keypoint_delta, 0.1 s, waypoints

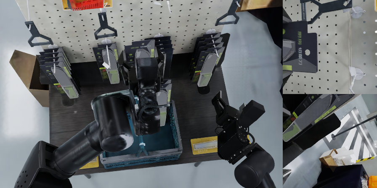R 301 1119 404, 16 46 87, 88 33 -34, 90. L -4 847 439, -12 26 96, 99 -1 12, 78. Camera 1412, 0 94 35, 100 0 0

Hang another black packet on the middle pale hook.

R500500501495499502503502499 L489493504488512495510511497
